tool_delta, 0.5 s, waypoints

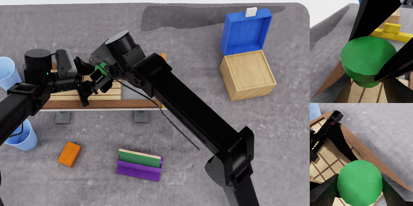R -111 742 461, -53 72 46, 65 0 76, 55. L -123 777 459, 87 33 37, 39 2 -92, 39. Camera 928, 3 90 43, 100 -4 0

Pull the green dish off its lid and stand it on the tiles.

R511500469500501500487 L495498501501498498489
